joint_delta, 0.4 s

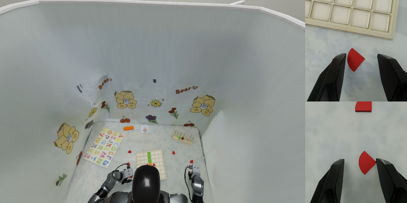R joints 0 -28 -29 -28 20 79 22, 201 -313 28, 54 -7 -84, -13 -99 -1, 39. L joints 8 60 -6 -36 -8 34 -53, 159 139 28, 15 -56 -81, -96 -29 2, 39. Camera -47 -3 1096, 66 1 -75, 3 -100 2

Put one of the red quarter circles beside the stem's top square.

R500497494504501502497499 L505500509502503500506499
